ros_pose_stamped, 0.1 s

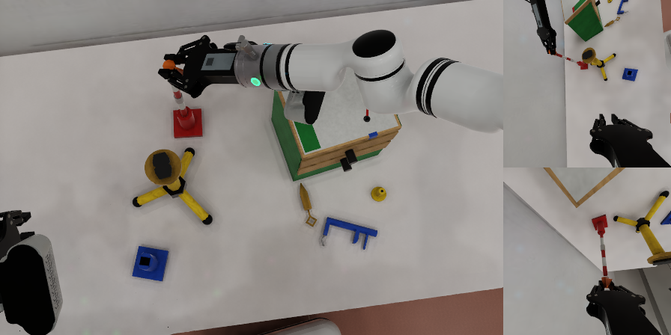R 534 52 236, 43 75 -51, -87 50 1, 18. L 344 295 233, 52 -8 -85, -84 12 -53, 22. Camera 171 13 935, 25 -6 -97, -23 -97 0
right_pose: {position: {x: 0.5345, y: 0.0523, z: 0.2356}, orientation: {x: -0.432, y: 0.755, z: 0.250, w: 0.426}}
right_gripper: {position: 0.0177}
left_pose: {position: {x: 0.3436, y: 0.2947, z: 0.2332}, orientation: {x: -0.630, y: 0.726, z: -0.209, w: 0.180}}
left_gripper: {position: 0.0222}

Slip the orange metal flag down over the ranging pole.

right_pose: {position: {x: 0.5335, y: 0.0536, z: 0.2315}, orientation: {x: -0.432, y: 0.755, z: 0.251, w: 0.426}}
right_gripper: {position: 0.0000}
left_pose: {position: {x: 0.3435, y: 0.2947, z: 0.2331}, orientation: {x: -0.630, y: 0.726, z: -0.209, w: 0.180}}
